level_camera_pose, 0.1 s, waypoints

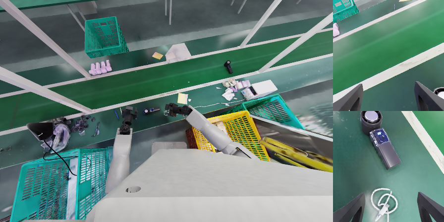R 17 792 290, -68 68 29, 21 -19 96, 62. L -279 722 279, -3 38 93, 96 27 -8, 61. Base. Camera 919, 1 94 33, 100 -1 0
R504698323432568529521481596062 L430680320497538593596527492061 B500500500

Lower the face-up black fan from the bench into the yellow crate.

R499698324435573522509478597063 L430680320497537593596527492062
